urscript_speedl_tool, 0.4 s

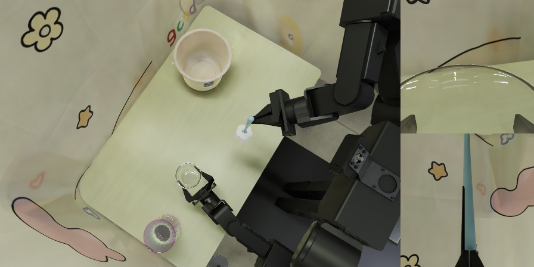R 128 684 165, -83 55 -10, 12 0 -99, 1. L -41 1020 49, -67 3 75, 75 0 67, 71. Camera 1167, 0 98 19, 100 0 0

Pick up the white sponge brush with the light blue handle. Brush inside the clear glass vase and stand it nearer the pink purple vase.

speedl(in_tool([0.000, 0.000, 0.000, 0.00, 0.00, 0.00]), a=5) # right
rq_move(255) # right
speedl(in_tool([-0.001, 0.000, 0.000, 0.00, 0.00, 0.00]), a=5) # left
rq_move(179) # left
